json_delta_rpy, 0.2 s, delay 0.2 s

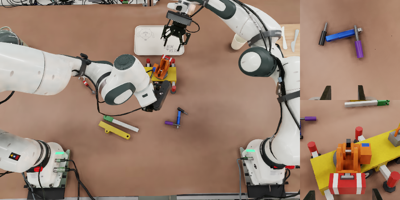R 538 -99 143, -66 31 -69, 43 90 0, 74. L 217 -11 150, -10 -30 -95, -91 42 -3, 38. Camera -86 10 1033, 35 1 -94, -1 -100 -1

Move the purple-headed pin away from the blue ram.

{"right": {"position": {"x": 0.1, "y": -0.6, "z": -0.1}}, "left": {"position": {"x": -12.9, "y": -8.5, "z": -17.1}, "rotation": {"roll": 2.9, "pitch": -0.9, "yaw": 2.0}, "grip": 0.42}}
